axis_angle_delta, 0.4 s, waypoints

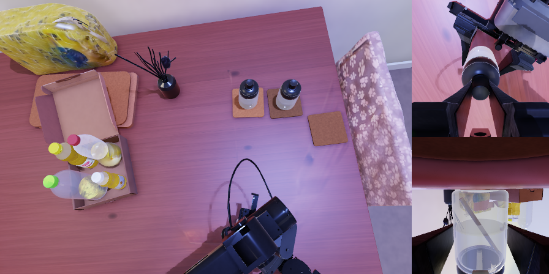R 245 -22 50, 63 73 -25, -75 66 1, 62. L 242 -28 137, 0 -2 -100, -98 22 -1, 22. Camera 298 -5 851, 25 12 -96, 1 -99 -12

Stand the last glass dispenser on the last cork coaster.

right position: 0.0 0.1 0.0; rotation: -0.27 -0.28 0.92 0.2; gripper: 2.1
left position: 0.2 -0.2 0.0; rotation: -0.58 -0.77 -0.28 0.9; gripper: 4.9
